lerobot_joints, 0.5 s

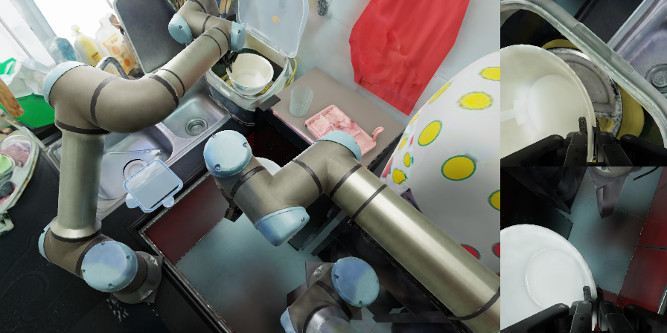R joints 133 -117 119 -95 -98 -23, 161 -22 281, 11 -7 -99, -91 39 -13, 6. L joints 69 -48 58 -105 -104 -21, 762 79 178, -1 -25 -97, 1 97 -25, 7. Camera -107 -45 970, 48 2 -88, 6 -100 1
{"right_j1.pos": 133.0, "right_j2.pos": -116.5, "right_j3.pos": 119.0, "right_j4.pos": -95.1, "right_j5.pos": -97.9, "right_j6.pos": -23.5, "right_grip.pos": 7, "left_j1.pos": 68.6, "left_j2.pos": -48.3, "left_j3.pos": 57.8, "left_j4.pos": -105.2, "left_j5.pos": -104.0, "left_j6.pos": -21.1, "left_grip.pos": 8}

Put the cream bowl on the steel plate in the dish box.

{"right_j1.pos": 133.0, "right_j2.pos": -116.5, "right_j3.pos": 119.0, "right_j4.pos": -95.1, "right_j5.pos": -97.9, "right_j6.pos": -23.5, "right_grip.pos": 0, "left_j1.pos": 68.4, "left_j2.pos": -47.1, "left_j3.pos": 57.3, "left_j4.pos": -106.1, "left_j5.pos": -104.0, "left_j6.pos": -21.8, "left_grip.pos": 0}
